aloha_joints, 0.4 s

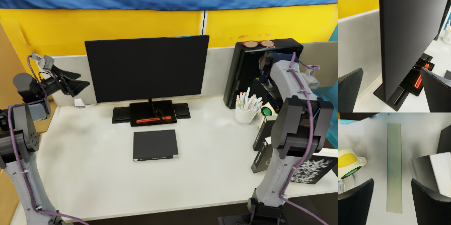R joints -15 101 99 -77 44 74, 315 -488 222, -4 -71 -71, -100 5 0, 55. L joints 14 121 84 61 67 -28, 538 275 277, 56 -81 16, -83 -55 9, 86. Camera -222 6 772, 72 -8 -69, -12 -99 0
[0.237, 2.109, 1.471, 1.059, 1.176, -0.481, 0.99, -0.262, 1.761, 1.734, -1.345, 0.763, 1.288, 0.63]

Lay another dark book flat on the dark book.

[0.237, 2.110, 1.471, 1.059, 1.176, -0.481, 1.00, -0.291, 1.736, 1.545, -1.164, 0.758, 1.253, 0.48]
